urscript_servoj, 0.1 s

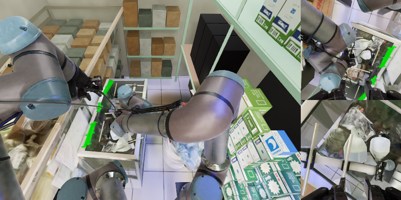R joints -36 -108 -114 -48 90 113, 417 84 55, 0 0 -100, 85 53 0, 36. L joints -61 -47 -99 -108 73 11, 279 172 483, 37 -13 -92, -24 94 -24, 36. Camera -110 -31 894, 66 -2 -75, -2 -100 1
servoj([-0.6308, -1.8771, -1.9845, -0.8448, 1.5787, 1.9644]) # right
rq_move(150) # right
servoj([-1.0707, -0.8169, -1.7345, -1.8878, 1.2717, 0.1858]) # left
rq_move(149) # left

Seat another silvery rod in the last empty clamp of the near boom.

servoj([-0.5790, -2.0094, -1.7811, -0.9191, 1.5803, 1.6092]) # right
rq_move(151) # right
rq_move(150) # left
